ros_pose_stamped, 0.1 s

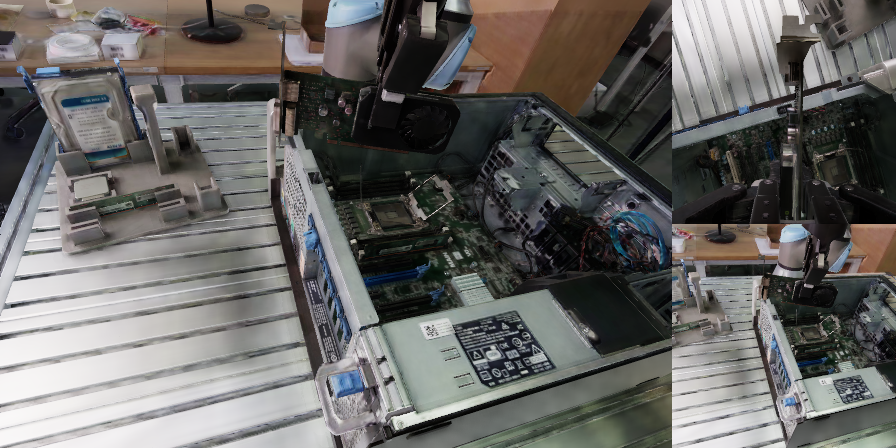R 417 -130 263, -2 -4 -100, -95 30 1, 16. Camera 685 -276 415, -64 28 -72, 28 95 13
pose: {position: {x: 0.4170, y: -0.1302, z: 0.2631}, orientation: {x: 0.592, y: -0.805, z: 0.009, w: 0.020}}
gripper: {position: 0.0164}

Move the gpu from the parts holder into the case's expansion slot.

pose: {position: {x: 0.4555, y: -0.0561, z: 0.2649}, orientation: {x: 0.697, y: -0.717, z: 0.007, w: 0.012}}
gripper: {position: 0.0005}
